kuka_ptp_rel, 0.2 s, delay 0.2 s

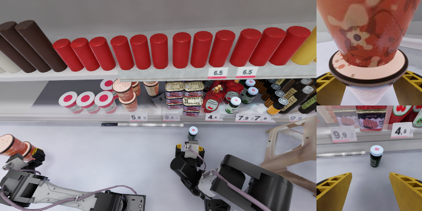R joints 57 100 15 39 52 39, 255 -78 -10, 89 -8 -45, -8 -100 1, 77. L joints 83 157 89 64 47 2, 198 804 -23, 81 58 -6, 58 -81 2, 82. Camera 26 9 700, 56 10 -82, 5 -100 -8

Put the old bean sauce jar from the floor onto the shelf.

R: PTP_REL {A1 -1.79, A2 6.81, A3 0.07, A4 10.98, A5 -0.54, A6 -4.04}
R: GRIP(78.0)
L: PTP_REL {A1 0.00, A2 0.00, A3 0.00, A4 0.00, A5 0.00, A6 0.06}
L: GRIP(76.3)
